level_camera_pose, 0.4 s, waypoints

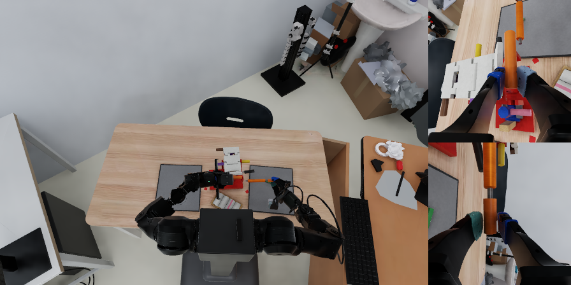R 248 1100 385, -52 23 82, -2 -97 26, 14. L 50 1042 384, 79 55 28, 4 41 -91, 12. Camera 1246, -2 88 47, 100 2 0
R562775346448523582498403526014 L513761346579555528504541409012

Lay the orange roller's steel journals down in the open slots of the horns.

R546775344446523581498404526000 L513761346579555528504541409000
